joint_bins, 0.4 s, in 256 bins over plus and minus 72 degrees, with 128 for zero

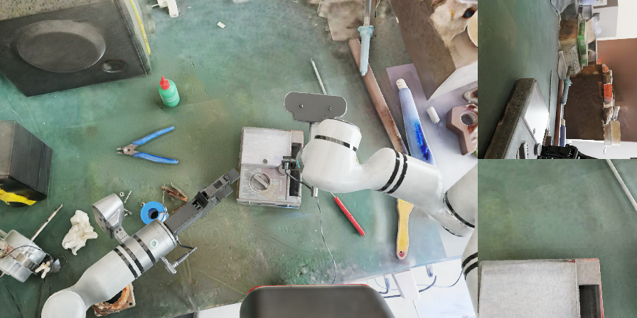R joints 64 105 -120 -86 -132 -100 254, 355 -76 45, 20 -2 -98, -11 -99 0, 22. L joints 29 -118 95 119 92 60 -196, 296 74 150, 62 -74 -25, 16 -20 97, 63. Camera 120 59 912, 28 -1 -96, -3 -100 0

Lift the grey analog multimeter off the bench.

126 129 126 131 126 131 127 41 128 128 128 128 128 128 128 255
